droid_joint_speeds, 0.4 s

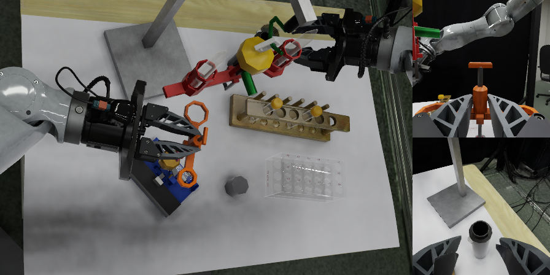R joints -48 -41 43 -50 29 -3 64, 515 -307 178, 35 68 -65, 89 -46 0, 46. L joints 43 -57 0 -66 -66 -38 -64, 312 -65 232, -24 -97 8, -97 24 0, 16. Camera 149 203 924, 22 -38 -90, -10 -93 37

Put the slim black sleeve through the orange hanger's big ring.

[0.03, -0.14, -0.03, 0.12, -0.06, -0.03, -0.06, 0.40, 0.00, 0.00, 0.00, 0.00, 0.00, 0.00, 0.00, 1.00]
